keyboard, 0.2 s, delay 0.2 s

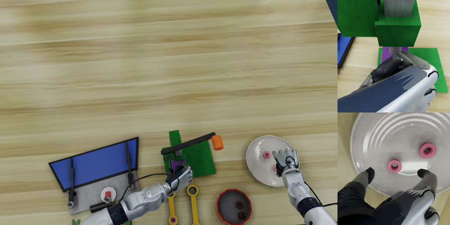R 368 974 251, 19 98 -3, 0 3 100, 58, tips 17 60 138, 18 132 135, -1 78 86, -15 79 84, -29 84 78. L 13 922 229, -12 67 74, 98 -2 17, 45, tips -8 71 135, -11 130 133, 4 82 83, 18 84 81, 32 88 73. Camera 1030, -2 90 43, 100 2 0

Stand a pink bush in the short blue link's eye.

R> d1 f6 i3 q2 l4 z4 L> a1 x45
